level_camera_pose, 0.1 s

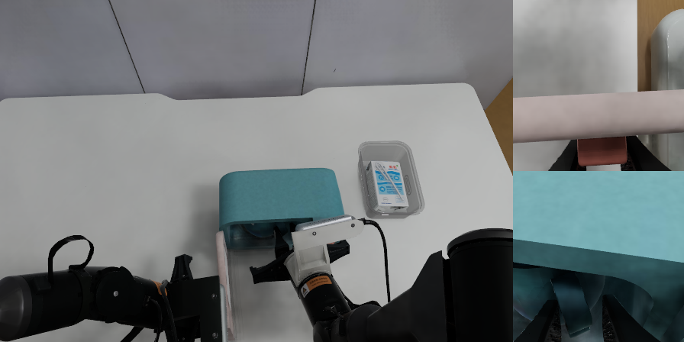R 52 619 226, -27 50 82, 95 3 30, 22. L -68 621 86, 50 87 0, 10 -6 -99, 19. Camera 720, 0 87 49, 100 0 0
R513655307473550582595503530022 L483655272550587500510494401019

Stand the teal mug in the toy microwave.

R516656301475555580595500530022 L483655272549587500510494401017
